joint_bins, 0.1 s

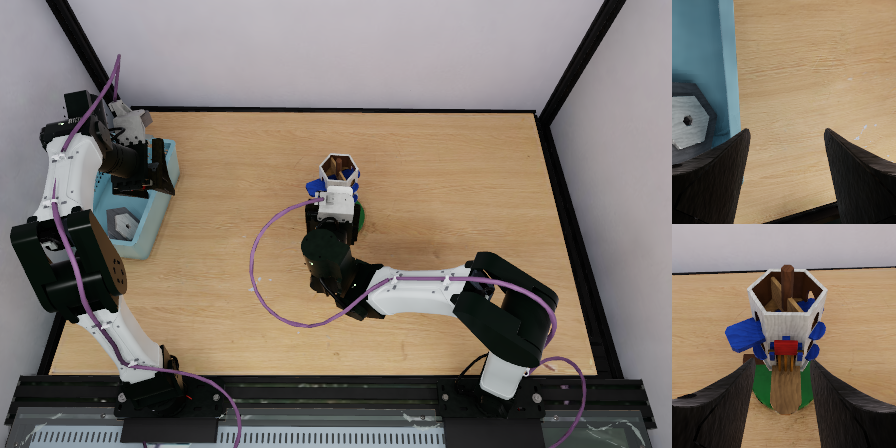R joints 63 102 53 40 66 8, 332 -3 198, 100 -7 -5, -7 -100 -2, 44. L joints 17 106 93 -58 22 13, 389 363 162, 40 -27 -88, -6 -96 26, 60. Camera -152 0 963, 50 -1 -87, 0 -100 1

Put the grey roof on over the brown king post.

128 128 128 128 128 128 127 133 136 138 119 123 128 173
